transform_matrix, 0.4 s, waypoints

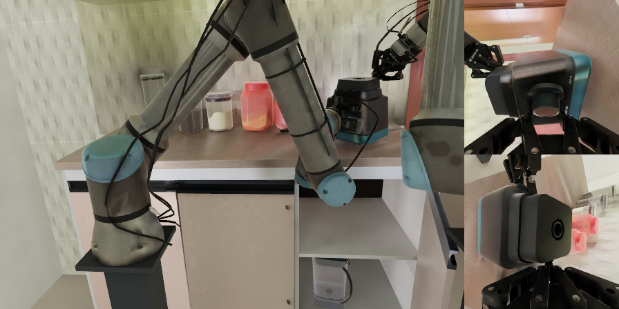R 597 -265 883, 47 55 -69, 45 53 72, 0. L 486 -138 786, 94 -32 -12, -7 15 -99, 47. Camera -581 55 1019, 94 14 -31, 12 -99 -6
right matrix: -0.765 0.445 0.465 0.597 0.644 0.533 0.549 -0.265 -0.003 0.720 -0.694 0.883; gripper: 0.000
left matrix: -0.333 -0.071 0.940 0.486 -0.935 0.153 -0.319 -0.138 -0.121 -0.986 -0.117 0.786; gripper: 0.047

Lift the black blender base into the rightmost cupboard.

right matrix: -0.721 0.469 0.510 0.572 0.693 0.487 0.531 -0.255 0.001 0.737 -0.676 0.901
left matrix: -0.356 -0.061 0.932 0.471 -0.926 0.157 -0.343 -0.124 -0.125 -0.986 -0.112 0.807; gripper: 0.007
